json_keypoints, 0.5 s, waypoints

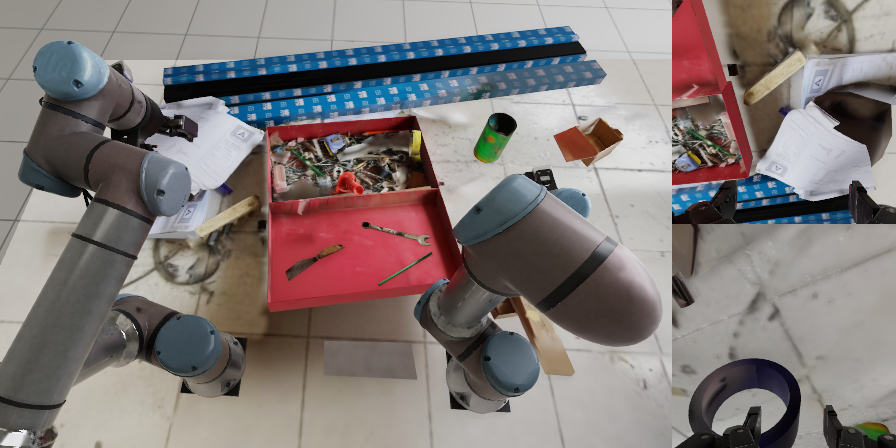R 436 -495 117, 53 -24 -81, 41 91 0, 53. L 371 388 410, 46 2 -89, -1 100 2, 88. Camera -168 24 1023, 50 2 -87, 5 -100 1
{"right": {"points": [372.1, -466.2, 214.6, 421.4, -527.7, 117.1, 450.8, -461.4, 117.1]}, "left": {"points": [316.0, 385.9, 516.4, 370.8, 441.8, 410.7, 371.7, 334.3, 409.0]}}

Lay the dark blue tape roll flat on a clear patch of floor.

{"right": {"points": [415.7, -484.1, 150.3, 465.5, -545.4, 53.0, 494.2, -478.8, 52.8]}}
